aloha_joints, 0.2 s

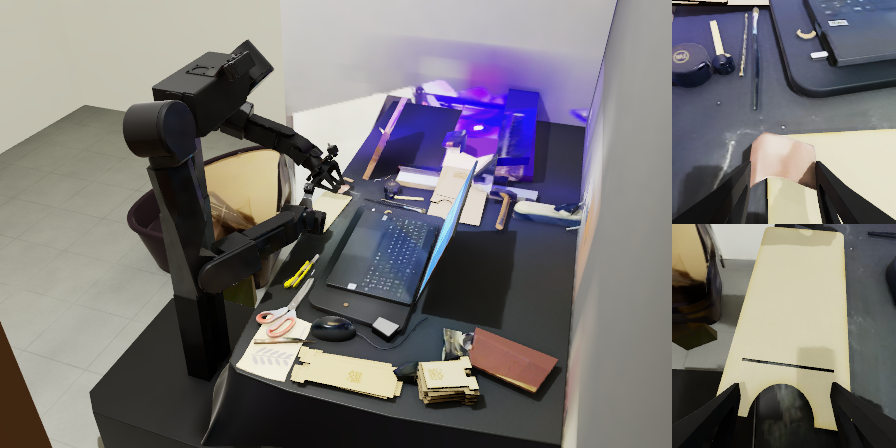R joints -12 4 61 -90 -13 32 43, 190 190 13, -4 76 -65, 100 7 1, 65. L joints -45 -27 20 110 30 -16 -18, 205 376 40, 80 -11 -59, -13 -99 0, 45. Camera 803 -1221 1063, -29 77 -56, 93 35 0
[-0.777, -0.474, 0.355, 1.917, 0.521, -0.277, -0.309, 0.45, -0.214, 0.071, 1.073, -1.569, -0.232, 0.557, 0.747, 0.65]

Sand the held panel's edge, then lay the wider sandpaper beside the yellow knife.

[-0.777, -0.474, 0.355, 1.917, 0.521, -0.277, -0.309, 0.41, -0.195, 0.078, 1.094, -1.564, -0.233, 0.567, 0.752, 0.66]
